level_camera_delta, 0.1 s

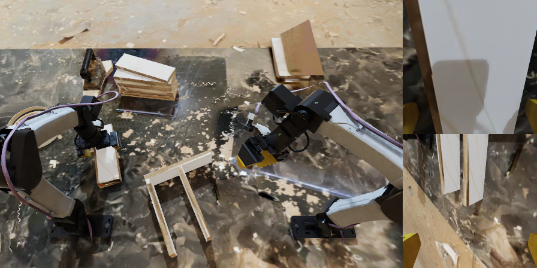R 133 618 279, -60 73 -33, 66 68 33, 94. L -385 812 425, 0 100 0, 95 0 31, 93. Camera 859, -1 85 52, 100 1 0

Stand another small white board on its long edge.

R500500500500500500501 L502515502499500500501
